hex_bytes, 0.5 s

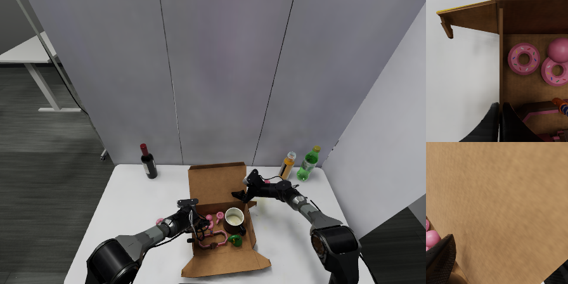R 120 796 500, -72 57 40, 55 12 83, 67. L -81 854 352, -3 97 25, 99 0 11, 3. Camera 945, 1 71 71, 100 -1 0

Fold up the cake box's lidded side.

74E6BB77E7F77FF7275558088037E77E480F810FFF
